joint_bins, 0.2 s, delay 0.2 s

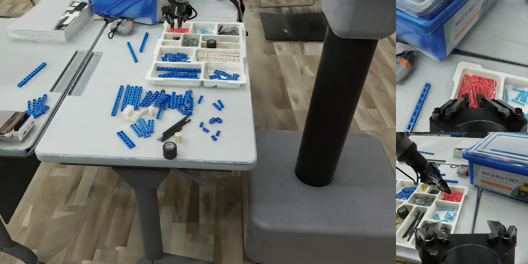R joints -125 68 70 136 31 -27 -25, 290 -334 122, 78 19 -60, 23 -97 -1, 88. L joints 154 88 -91 -76 -92 25 1, 481 -239 29, 14 -56 -82, -97 -25 0, 12. Camera 326 934 568, 5 -77 -64, -100 -7 0

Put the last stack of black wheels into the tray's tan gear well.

128 128 128 128 128 128 128 255 120 118 129 116 129 131 131 36
